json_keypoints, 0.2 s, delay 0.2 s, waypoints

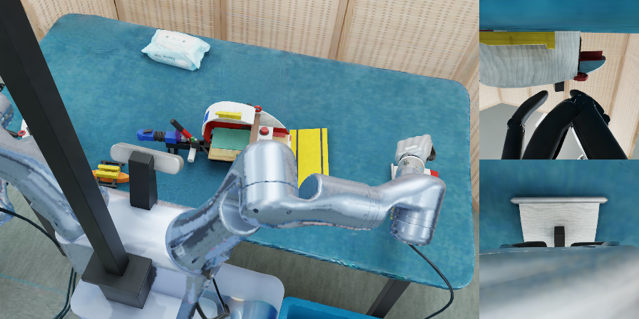R 445 -522 59, 3 -19 -98, 99 13 1, 26, tips -7 98 113, -25 118 140, -25 80 84, -39 82 69, -57 80 62. L 260 482 72, 94 -34 -1, 34 94 -2, 27, tips 26 93 114, 56 115 139, 46 80 85, 53 84 62, 67 80 48. Camera -353 -277 1058, 57 15 -80, 27 -96 1
{"right": {"points": [440.6, -500.1, 177.3, 421.9, -525.4, 59.2, 467.3, -519.5, 59.6], "thumb": [-7.3, 97.5, 113.5], "index": [-24.7, 117.6, 140.1], "middle": [-24.6, 80.5, 83.6], "ring": [-39.2, 82.0, 69.1], "little": [-56.7, 80.0, 61.6]}, "left": {"points": [147.0, 522.8, 72.9, 268.0, 504.6, 71.6, 252.1, 460.2, 72.5], "thumb": [26.1, 93.4, 114.0], "index": [55.7, 115.5, 139.5], "middle": [46.2, 79.9, 84.7], "ring": [53.1, 84.2, 61.8], "little": [66.8, 80.2, 48.3]}}

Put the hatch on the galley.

{"right": {"points": [441.4, -504.7, 152.3, 419.2, -530.6, 34.4, 470.5, -523.6, 34.6], "thumb": [-7.0, 97.9, 112.8], "index": [-24.6, 116.8, 139.8]}, "left": {"points": [147.1, 523.6, 73.7, 269.0, 507.9, 71.5, 250.7, 457.6, 72.3], "thumb": [25.9, 93.6, 113.5], "index": [55.7, 115.2, 139.4]}}
